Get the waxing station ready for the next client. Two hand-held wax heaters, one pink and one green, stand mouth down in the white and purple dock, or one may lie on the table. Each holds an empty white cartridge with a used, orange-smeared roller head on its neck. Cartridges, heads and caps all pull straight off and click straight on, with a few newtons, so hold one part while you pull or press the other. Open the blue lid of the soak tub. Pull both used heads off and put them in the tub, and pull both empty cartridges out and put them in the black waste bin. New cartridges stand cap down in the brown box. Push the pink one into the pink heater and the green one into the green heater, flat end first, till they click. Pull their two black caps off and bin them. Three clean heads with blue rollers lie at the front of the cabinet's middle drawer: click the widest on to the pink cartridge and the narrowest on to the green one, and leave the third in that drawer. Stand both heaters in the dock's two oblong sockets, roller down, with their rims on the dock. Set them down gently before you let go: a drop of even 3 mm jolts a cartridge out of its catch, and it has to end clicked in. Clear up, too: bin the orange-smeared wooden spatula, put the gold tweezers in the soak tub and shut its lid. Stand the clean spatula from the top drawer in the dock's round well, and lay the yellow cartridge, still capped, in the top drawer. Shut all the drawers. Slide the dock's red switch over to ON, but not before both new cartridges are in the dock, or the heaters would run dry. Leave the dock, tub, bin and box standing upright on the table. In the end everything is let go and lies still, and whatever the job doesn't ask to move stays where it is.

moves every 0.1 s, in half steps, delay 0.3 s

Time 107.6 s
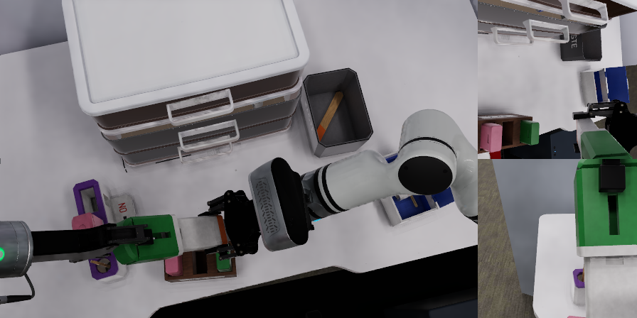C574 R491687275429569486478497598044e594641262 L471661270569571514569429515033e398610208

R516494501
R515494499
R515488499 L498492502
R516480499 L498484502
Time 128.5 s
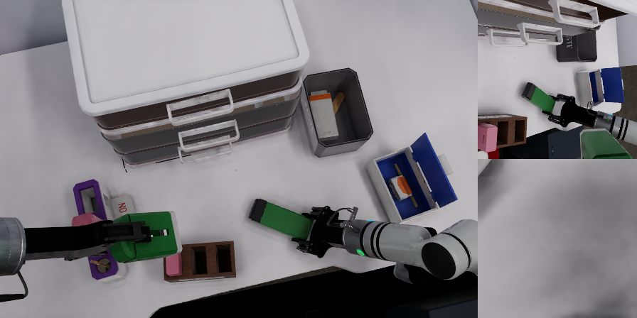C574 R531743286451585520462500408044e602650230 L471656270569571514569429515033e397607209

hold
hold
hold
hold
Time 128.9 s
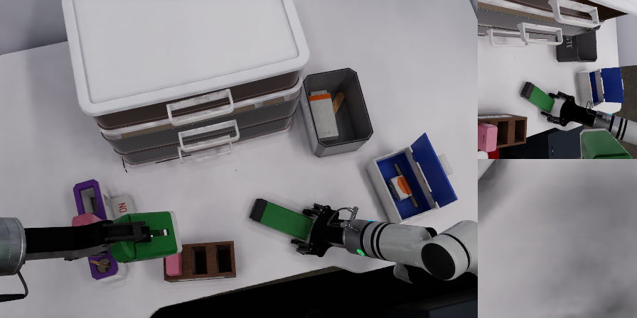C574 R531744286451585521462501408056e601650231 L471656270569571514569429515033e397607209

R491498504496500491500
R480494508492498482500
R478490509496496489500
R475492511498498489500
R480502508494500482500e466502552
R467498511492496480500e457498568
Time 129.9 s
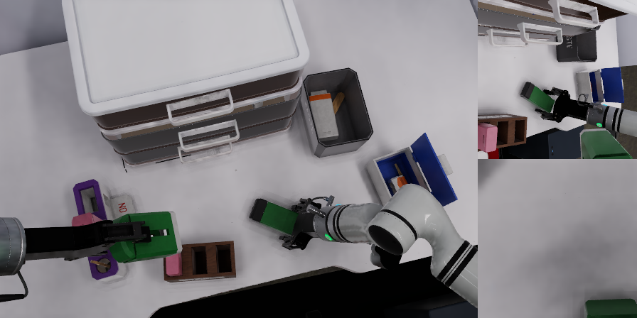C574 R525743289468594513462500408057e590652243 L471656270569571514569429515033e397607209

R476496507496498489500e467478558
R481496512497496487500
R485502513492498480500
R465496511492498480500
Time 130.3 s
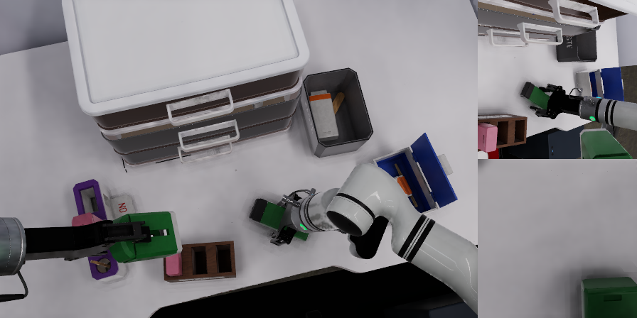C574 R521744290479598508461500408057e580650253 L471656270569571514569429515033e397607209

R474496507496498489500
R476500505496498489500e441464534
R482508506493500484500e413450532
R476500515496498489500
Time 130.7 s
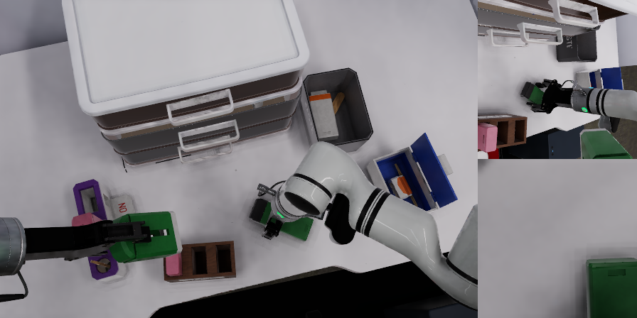C574 R519744292491600504462500408057e568645261 L471656270569571514569429515033e397607209

R483498504499498496460
R494498501500500500460
R498500500500500502460
R500500500500500500460
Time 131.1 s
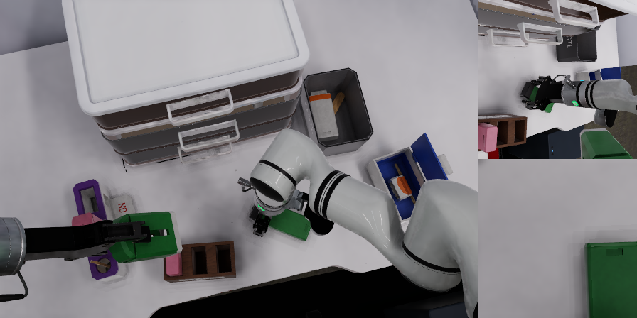C574 R515745293500600500463500407051e554638266 L471656270569571514569429515033e397607209

R500500500500500500460
R500500500500500500460
R500488500
R500476500
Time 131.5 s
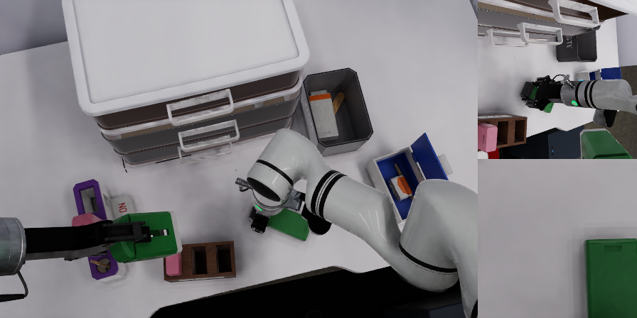C574 R514745293500600500463500407044e553637266 L471656270569571514569429515033e397607209

R503472503
R505472503
R503472503e520486523
R503472503e519482525
R501468506
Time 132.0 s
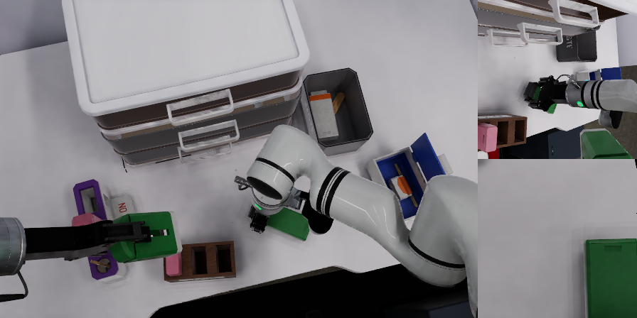C574 R514740293500600500463500407044e556637268 L471656270569571514569429515033e397607209

R501474506
R502488502
R500496502
hold
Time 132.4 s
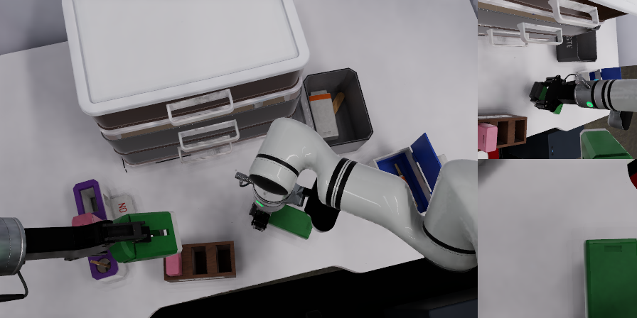C574 R514735293500600500463500407044e559635271 L471656270569571514569429515033e397607209

hold
R500496498500504500490e502500500
R497490495495514503490e505498503
R493484492493526505490e509496506
R492476490490538506490e513496507
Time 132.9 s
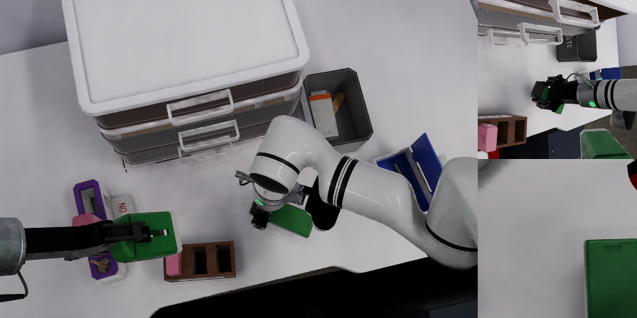C574 R514733293500600500462500407044e560635272 L471656270569571514569429515033e397607209

R485466484486544507490e514494509
R485458486484548509490e516492510
R482452488482552508490e520492510
R482448488480554508490e520492510
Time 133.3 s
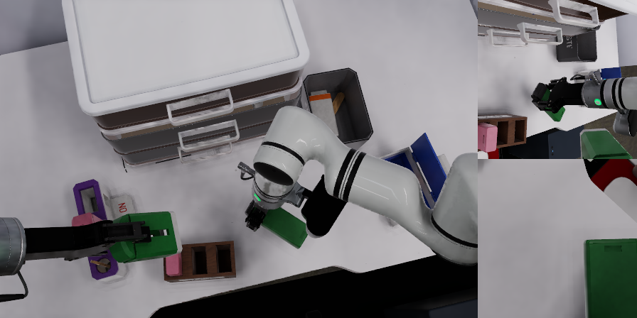C574 R512729291496600494442493419044e562634273 L471656270569571514569429515033e397607209

R484444488480552506490e522492511
R486444489480550506490e522492511
R488446491480546506490e521492509
R491450494483538504490e517492508
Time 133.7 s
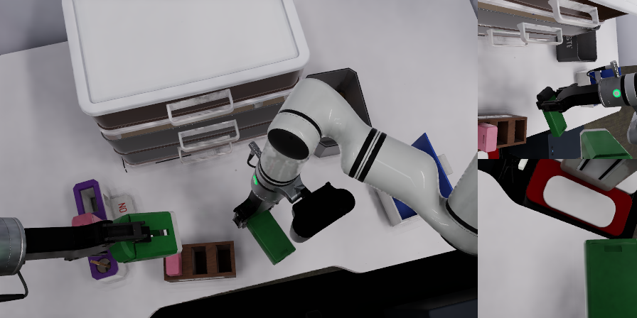C574 R508719288485598484416479449044e565632275 L471656270569571514569429515033e397607209

R493456496485530503490e513492507
R495466497489522502490e509494506
R498480498494514501490e507496504
R500492498e504498501
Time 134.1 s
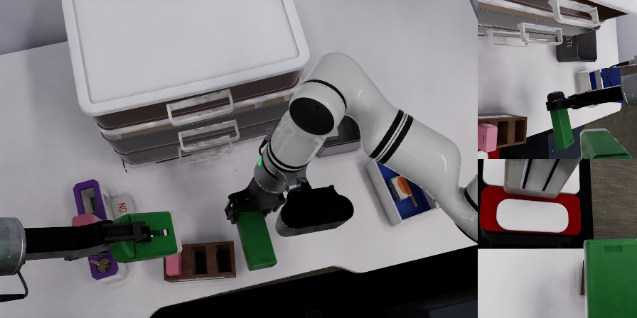C574 R505708286476594477406471482044e569631277 L471656270569571514569429515033e397607209

hold
hold
hold
hold
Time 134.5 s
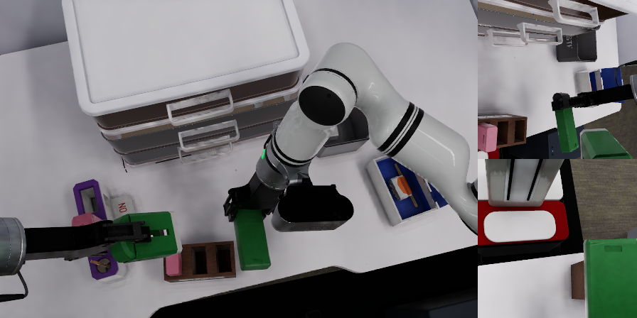C574 R505705285473593475405471491044e570630277 L471656270569571514569429515033e397607209

R498500500e500500500
R497498497498508502490e502504498
R493496494493516503490e509508496
R490496492491522504490e514510493
R488494489491530504490e519514490
R486490489487536505490e523518487
R486486489484540507490e526518485
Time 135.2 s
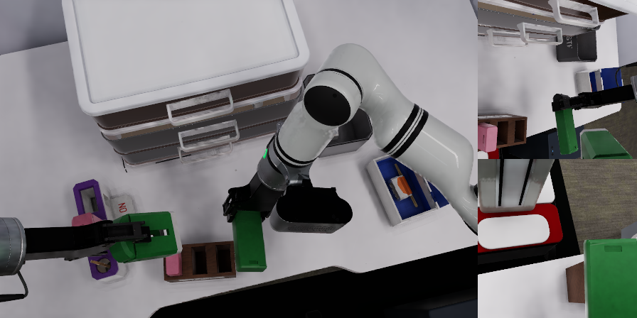C574 R504704284470592475405469500044e572631277 L471656270569571514569429515033e397607209

R485484486482542506490e529520482
R485482486480544506490e529522480
R486478489478548508490e530522476
R488476489476548507490e533522472
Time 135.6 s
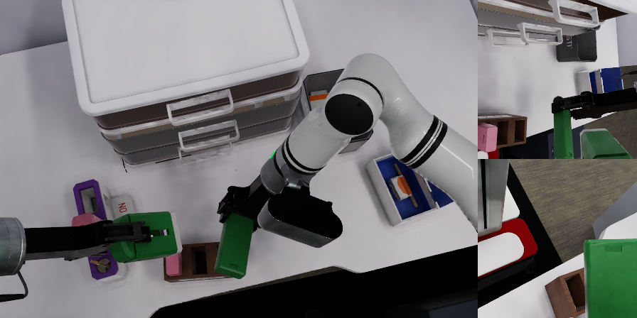C574 R501702282460588475410468530044e577635274 L471656270569571514569429515033e397607209

R490474490476546507490e533520472
R490472492476546509490e531520472
R493472492476544509490e531518470
R495472495476542507490e526516473
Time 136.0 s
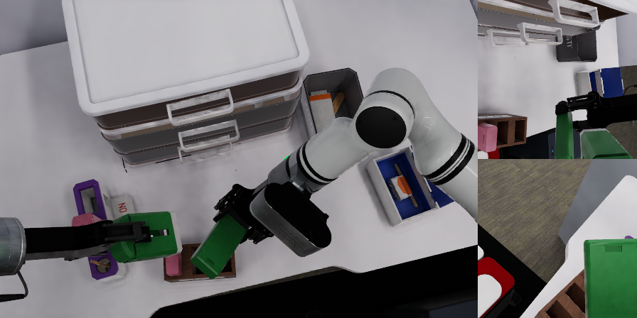C574 R498697279448582476429473565044e583639269 L471656270569571514569429515033e397607209

R497472495476538507490e522514474
R497474497478532506490e520512476
R498478498481528504490e517508479
R498480498487522505490e514508481
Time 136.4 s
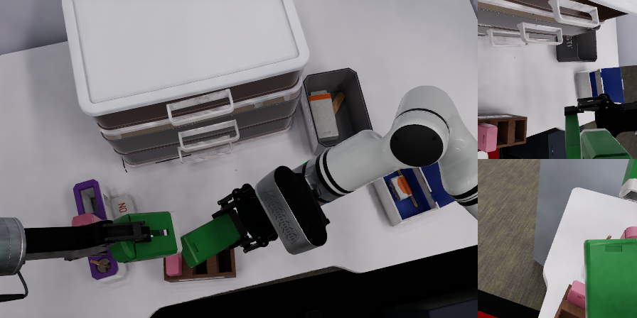C574 R497691277437575481455485588044e588643263 L471656270569571514569429515033e397607209

R498486500491516504490e512506484
R498492502493510503490e506504491
R498496502e503502497
hold
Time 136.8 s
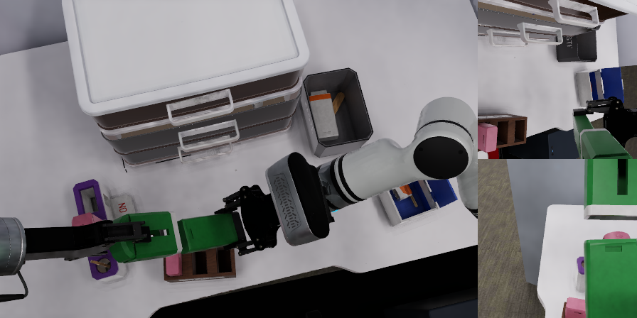C574 R496686277431571484473496596044e591644259 L471656270569571514569429515033e397607209

hold
hold
hold
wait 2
L505508503
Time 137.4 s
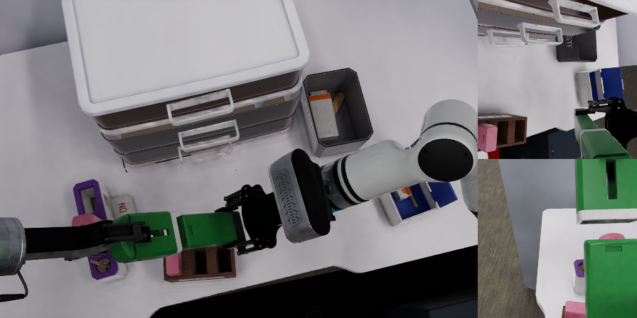C574 R496686277430570484476498597044e592645258 L471656270569571514569429515033e397608209

L513514505
L516512503
L514508503
L512510503
L512510503
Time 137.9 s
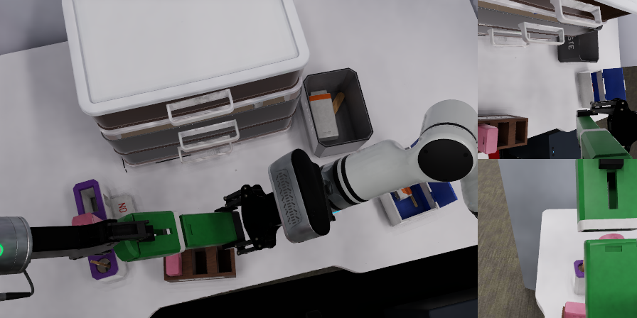C574 R496686277430570484476498597044e592645258 L472658270569571514569430515033e398608209

L516514503
L520518504
L522520505
L523520507
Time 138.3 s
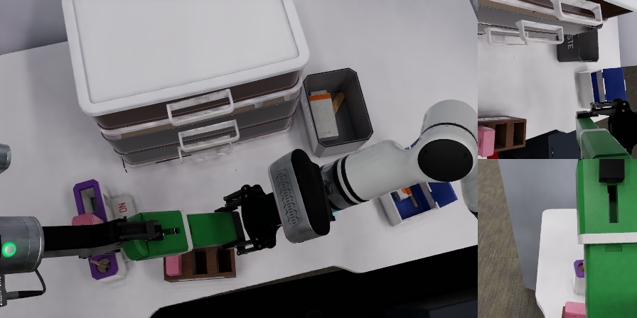C574 R496686277430570484476498597044e592645258 L474660271569571514569430515033e398610210

L518514504
L516514503
L519518506
L522520505
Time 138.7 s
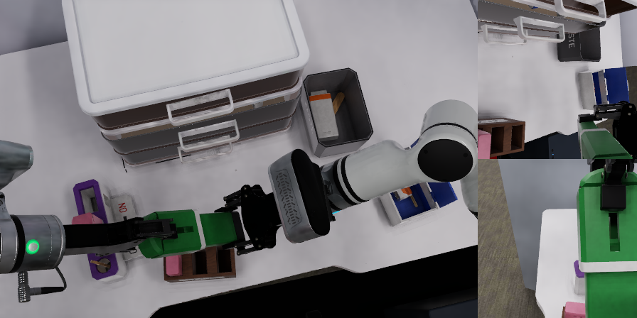C574 R496686277430570484476498597044e592645258 L478664272569571514569430515033e399612212

L522520505
L516514503
L512512503500500498490
L511512504501500496490
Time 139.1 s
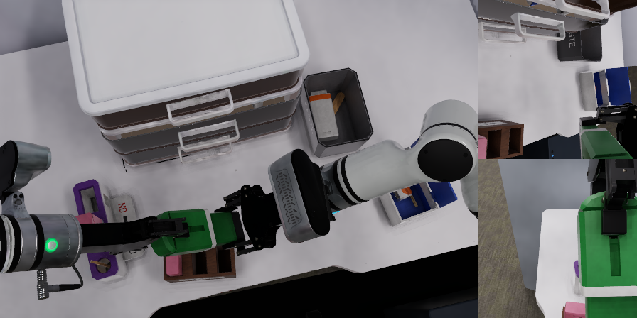C574 R496686277430570484476498597044e592645258 L482668273569571514569430515033e401615214

L511514504501500494490
L511516504499500494490
R497496497 L511516504499500494490
R493492496 L514516503
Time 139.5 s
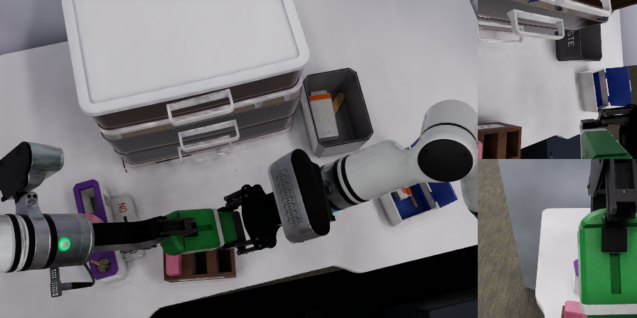C574 R497686277431570485476498597044e592645258 L484670273570570514568428514033e402618215

R491488496 L514518503501498494490
R487486495499498506490 L514518503501500494490
R481482492500498508490 L514518503499500494490
R477478491500498508490 L514518503
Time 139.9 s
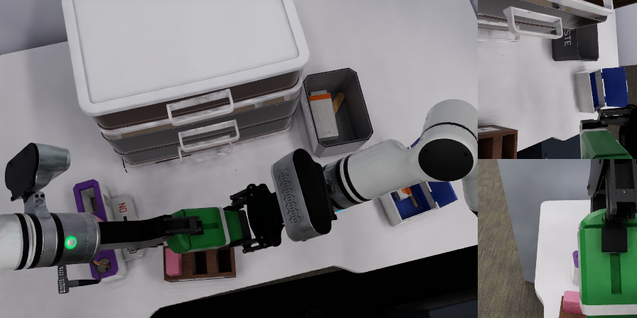C574 R499688278433572485477498597044e593645258 L486673274572567514566426514033e403621214

R475474491500498510490 L514520503499500496490
R472470488499498512490 L516520503501500494490
R468468485499496512490 L516520501501498494490
R466466485499496514490 L500500500500500500490
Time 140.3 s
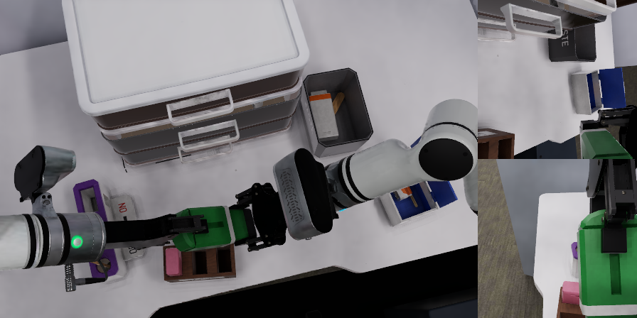C574 R501690279434574486478499597044e593645258 L487676275575565515564424513033e405624214

R472472486497496512490 L500500500500500500490
R470470487499496512490 L496492499
R474474488500496510490 L498496500
R474474488500498510490
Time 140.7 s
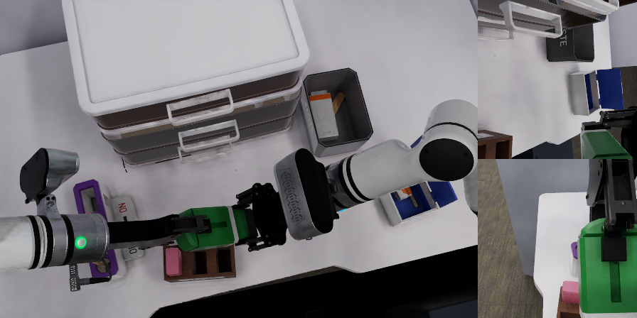C574 R501690279434574486478499597044e593645258 L488677275576564515562423513033e406626213

R478476489500498508490
R478478489500496508490
R478478489498496508490 L498494498499500504490
R478478489498496508490 L495488495497498505490
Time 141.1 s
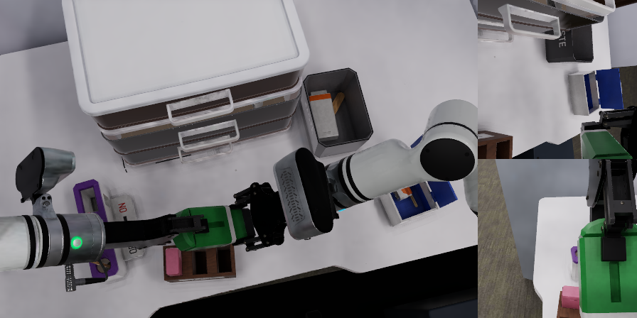C574 R500689278433573486478498598044e592645258 L487676275576564515562423512033e405625213

R480480490500498508490 L493484494498500508490
R483484492501498506490 L493484494498500508490
R487490495 L495486497499500506490
R491494496 L495490497499502504490
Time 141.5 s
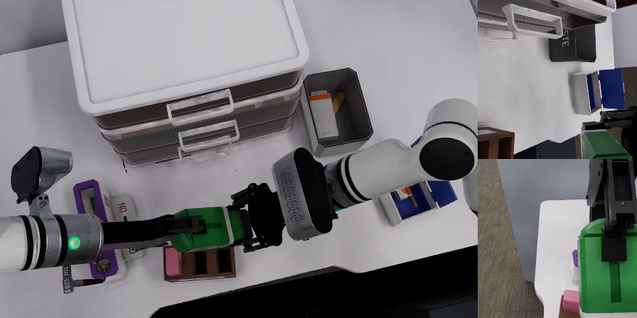C574 R499688278432572485477499597044e592645258 L486674275574566515564425515033e404623214

R497496497 L497490497501502504490
L496488499
L496490499
R502504502 L498492500500500502490
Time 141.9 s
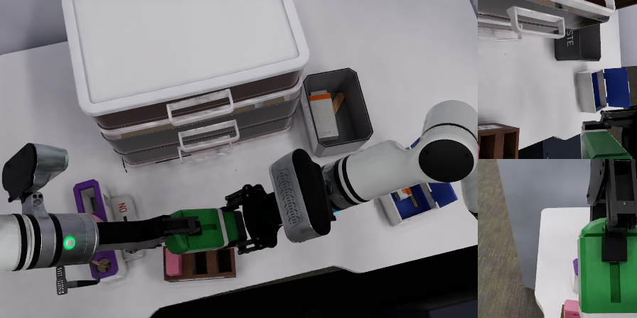C574 R497686277430570485477498597044e592645258 L485672274571569514567428516033e403620214

R503506503 L498494500
R505506503 L498492500
R506506501 L498492500
R507506504 L496492501500500502490
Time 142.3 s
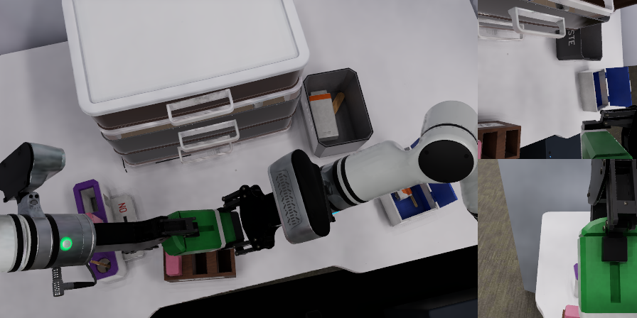C574 R496685277430569484476498597044e592645258 L484670273570570514568429516033e402618215

R507508504 L498492502
R507508504 L500494502
R509510504 L500496502
R509510504 L500496502
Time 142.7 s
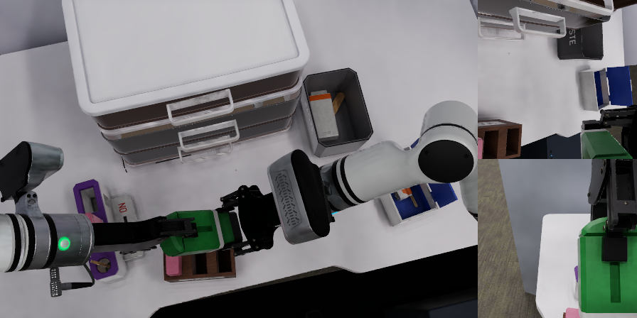C574 R495684276429569484476497597044e592645258 L484670273569571513569429516033e402617215

R509510504 L500496502
R507508504 L500496502
R507508504
R509510504
R510510502
R510510502
R510510502
R510510502
R510510502
R510510502499502496514
R510510502499502496512
R510510502498500498509
L501506496
